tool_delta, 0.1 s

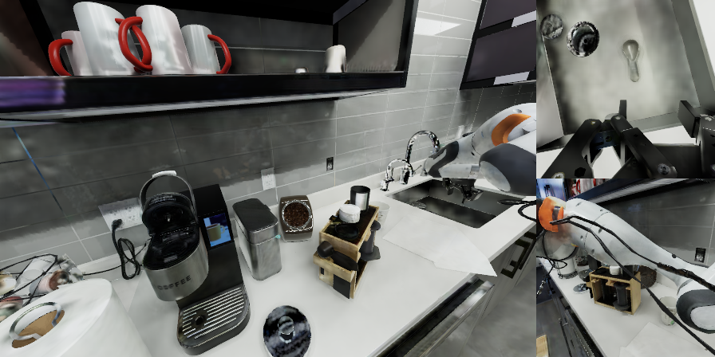R 861 448 722, 32 91 27, 14 24 -96, 60. Camera 550, -4 34 94, 99 11 0

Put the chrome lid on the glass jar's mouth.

R474513467500494491508
